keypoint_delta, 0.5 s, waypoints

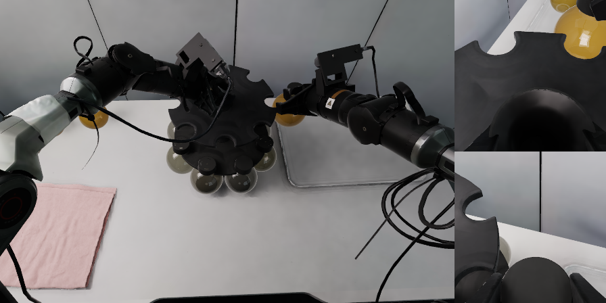R 159 441 445, -30 54 78, 94 2 35, 41. L 0 436 438, 72 58 38, 48 -1 -88, 38. Camera 687, 2 84 55, 100 -2 0

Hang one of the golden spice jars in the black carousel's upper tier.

R480502495494496498482497499 L500500500498500504502500496
